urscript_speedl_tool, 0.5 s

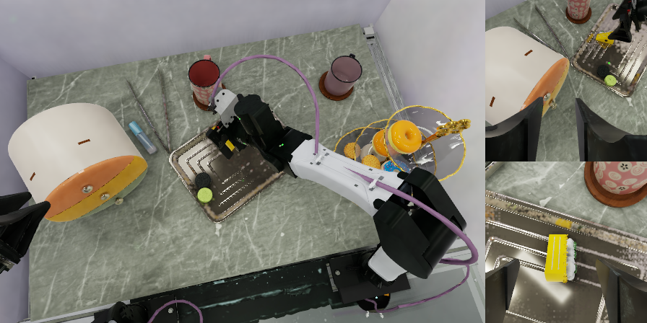R -44 672 266, -65 59 47, 59 0 81, 81. L -306 386 42, 32 42 85, 93 0 -36, 34. Camera 761, 0 97 26, 100 0 0

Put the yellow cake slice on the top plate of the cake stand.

speedl(in_tool([-0.037, -0.001, 0.030, 0.00, 0.00, 0.00]), a=5) # right
rq_move(61) # right
speedl(in_tool([0.000, 0.000, 0.000, 0.00, 0.00, 0.00]), a=5) # left
rq_move(153) # left
